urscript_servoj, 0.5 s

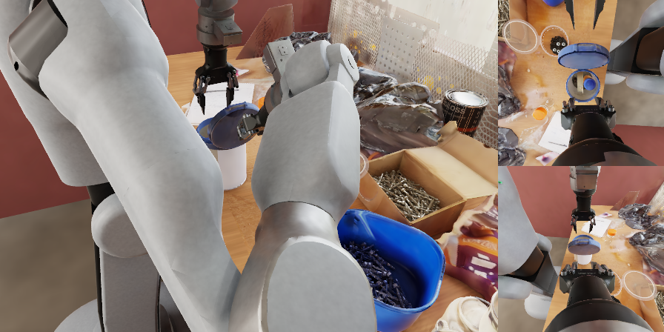R joints -29 29 -19 131 31 -41 -55, 262 -24 232, -7 70 -71, 100 10 0, 41. L joints 102 74 -57 -135 -105 40 9, 242 163 201, -2 12 -99, -100 -9 1, 63. Camera 27 -646 653, 28 75 -60, 94 -35 0
servoj([-0.5015, 0.5063, -0.3393, 2.2782, 0.5412, -0.7238, -0.9609]) # right
rq_move(152) # right
servoj([1.7783, 1.2845, -0.9921, -2.3590, -1.8384, 0.6971, 0.1646]) # left
rq_move(96) # left

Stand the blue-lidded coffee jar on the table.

servoj([-0.5009, 0.5056, -0.3399, 2.2785, 0.5422, -0.7241, -0.9605]) # right
rq_move(154) # right
servoj([1.7379, 1.3031, -0.9176, -2.3575, -1.3433, 0.4209, 0.4693]) # left
rq_move(99) # left
